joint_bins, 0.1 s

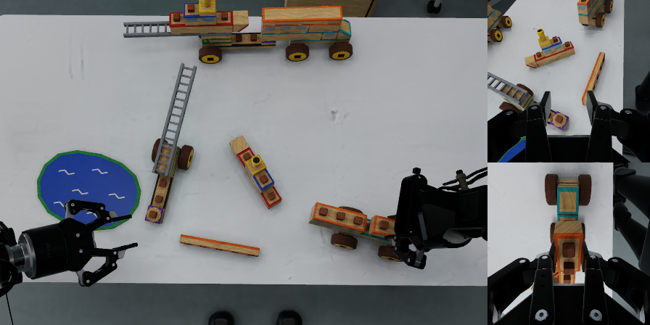R joints 97 -65 -25 112 -122 36 34, 275 -242 148, 6 24 -97, -97 25 0, 32. L joints -80 80 32 -107 -53 -24 29, 268 218 175, 28 -77 -58, -96 -21 -18, 45. Camera 166 21 1005, 26 0 -97, -1 -100 0

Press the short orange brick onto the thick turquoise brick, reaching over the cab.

131 132 122 127 132 127 124 1 128 128 128 128 128 128 128 134
